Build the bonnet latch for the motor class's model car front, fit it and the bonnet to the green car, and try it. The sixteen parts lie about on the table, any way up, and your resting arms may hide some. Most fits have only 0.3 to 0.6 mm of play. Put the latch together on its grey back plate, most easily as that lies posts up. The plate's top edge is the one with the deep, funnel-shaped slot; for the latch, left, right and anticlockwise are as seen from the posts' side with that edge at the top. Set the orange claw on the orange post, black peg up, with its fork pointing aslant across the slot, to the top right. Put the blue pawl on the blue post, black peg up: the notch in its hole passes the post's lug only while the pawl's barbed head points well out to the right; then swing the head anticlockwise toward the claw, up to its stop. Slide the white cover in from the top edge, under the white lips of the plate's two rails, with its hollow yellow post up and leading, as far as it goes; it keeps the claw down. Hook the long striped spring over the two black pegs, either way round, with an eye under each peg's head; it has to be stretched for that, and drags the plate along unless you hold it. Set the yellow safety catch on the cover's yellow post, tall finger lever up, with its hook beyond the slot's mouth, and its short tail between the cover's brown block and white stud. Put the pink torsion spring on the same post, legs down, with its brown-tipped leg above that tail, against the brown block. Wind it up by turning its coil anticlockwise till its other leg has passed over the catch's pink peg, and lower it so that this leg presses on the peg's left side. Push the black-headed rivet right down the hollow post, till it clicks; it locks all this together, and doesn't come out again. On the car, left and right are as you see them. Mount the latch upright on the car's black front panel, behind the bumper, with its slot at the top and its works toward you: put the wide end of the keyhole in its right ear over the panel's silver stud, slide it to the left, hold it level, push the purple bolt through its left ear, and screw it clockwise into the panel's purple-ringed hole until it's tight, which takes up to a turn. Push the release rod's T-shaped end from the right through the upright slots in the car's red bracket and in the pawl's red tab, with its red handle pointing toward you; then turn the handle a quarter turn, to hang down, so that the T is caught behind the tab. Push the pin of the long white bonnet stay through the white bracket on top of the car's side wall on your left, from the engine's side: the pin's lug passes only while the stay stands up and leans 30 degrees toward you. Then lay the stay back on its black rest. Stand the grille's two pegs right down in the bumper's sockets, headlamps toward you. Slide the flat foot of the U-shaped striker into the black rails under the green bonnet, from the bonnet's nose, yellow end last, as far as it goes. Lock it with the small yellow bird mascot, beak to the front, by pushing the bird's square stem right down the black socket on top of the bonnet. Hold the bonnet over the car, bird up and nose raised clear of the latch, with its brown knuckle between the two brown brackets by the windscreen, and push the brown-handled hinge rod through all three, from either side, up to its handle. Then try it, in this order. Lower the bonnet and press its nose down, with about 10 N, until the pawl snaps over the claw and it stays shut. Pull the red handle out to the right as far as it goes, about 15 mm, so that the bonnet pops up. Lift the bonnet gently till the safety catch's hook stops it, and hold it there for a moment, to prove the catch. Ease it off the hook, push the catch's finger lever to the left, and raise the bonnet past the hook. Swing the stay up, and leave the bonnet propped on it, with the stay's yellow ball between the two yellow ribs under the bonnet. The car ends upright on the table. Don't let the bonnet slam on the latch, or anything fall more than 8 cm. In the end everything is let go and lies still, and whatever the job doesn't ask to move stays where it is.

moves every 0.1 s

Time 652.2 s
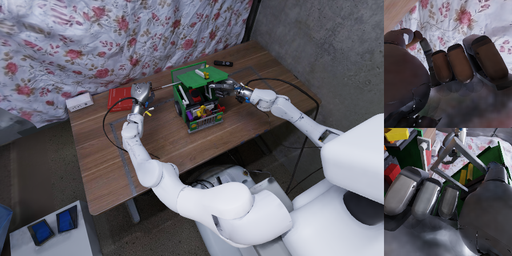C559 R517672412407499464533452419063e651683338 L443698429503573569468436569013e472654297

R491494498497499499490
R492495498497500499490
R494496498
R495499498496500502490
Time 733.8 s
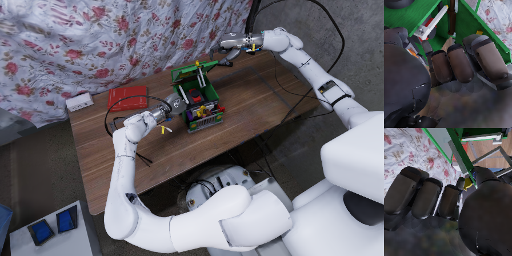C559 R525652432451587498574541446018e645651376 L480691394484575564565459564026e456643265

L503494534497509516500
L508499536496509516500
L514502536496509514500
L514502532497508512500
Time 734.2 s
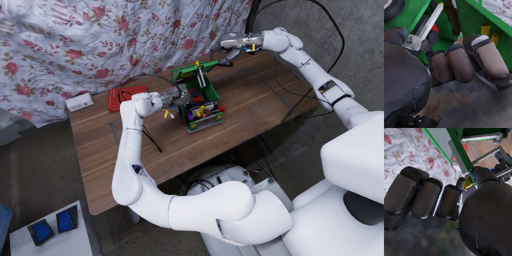C559 R525652432451587498574541446018e645651376 L483692407476575562579478557026e458640284

L512503525497507509500
L510503520498505507500
L508503516498504506500
L508503513498503505500
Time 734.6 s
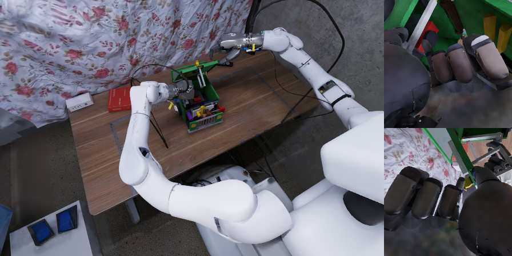C559 R525652432451587498574541446018e645651376 L486694414472574561585488552026e461637296

L507502511499502504500
L506502509499502503500
L504502507499502503500
L504501507499502503500
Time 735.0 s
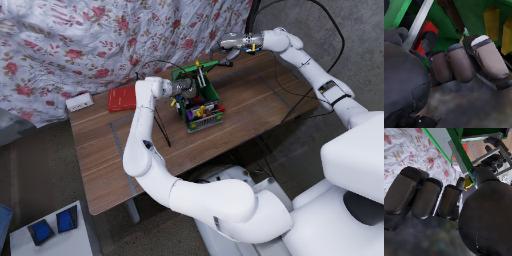C559 R525652432451587498574541446018e645651376 L488695417471574561586493550026e463636300

L505501507499502503500
L505501507499502502500
L504501505
L502500502
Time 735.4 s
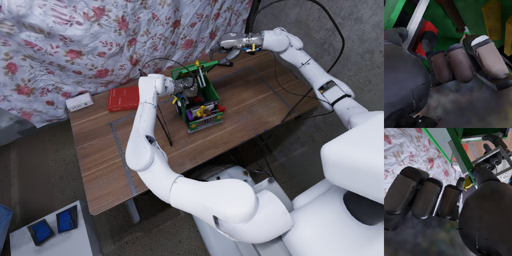C559 R525652432451587498574541446018e645651376 L489696419470574561587496548026e465635304

hold
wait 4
L499504505
L497508509501500501500
L497508507
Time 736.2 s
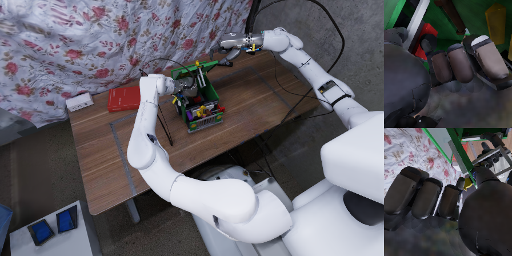C559 R525652432451587498574541446018e645651376 L489697421469573561587496548026e466635305

L498507505
L498506505
L497506505
L497505505
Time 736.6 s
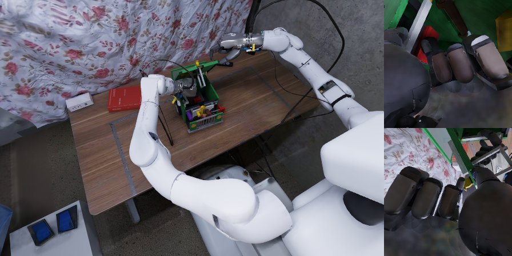C559 R525652432451587498574541446017e645651376 L488700423469573561587496548026e467635307

L497505505
L498505505
L498504504
L499502502
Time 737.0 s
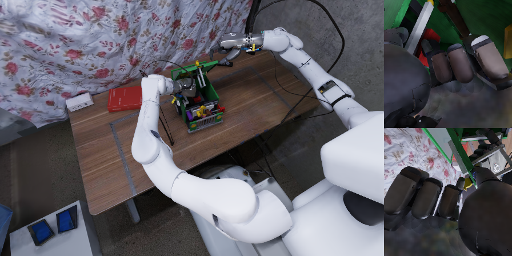C559 R525652432451587498574541446017e645651376 L487701424469573561587496548026e469635308

hold
hold
hold
L500500500500500500495
L500500500500500500495
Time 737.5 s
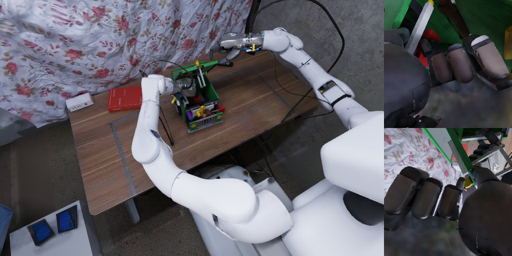C559 R525652432451587498574541446017e645651376 L487701424469573561587496548021e469635308

L500500500500500500492
L500500500500500500492
L500500500500500500494
L500500500500500500495
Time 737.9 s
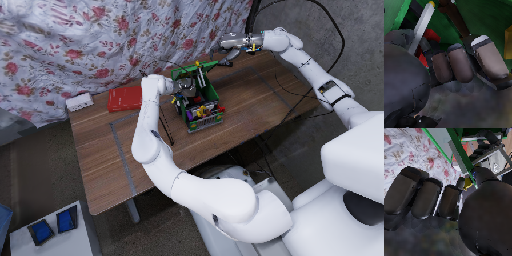C559 R525652432451587498574541446017e645651376 L487701424469573561587496548010e469635308

L500500500500500500495
L500500500500500500495
L500500500500500500495
L500500500500500500506
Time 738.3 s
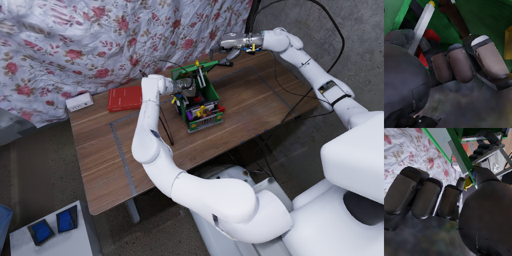C559 R525652432451587498574541446017e645651376 L487701424469573561587496548010e469635308

hold
hold
hold
hold
L500496500505500502500
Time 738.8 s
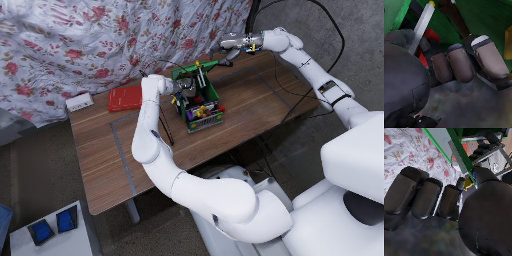C559 R525652432451587498574541446017e645651376 L487701424469572562587496548010e468636307

L500492500510500504500
L501490499513500504500
L501489498513500504500
L501489497513500504500
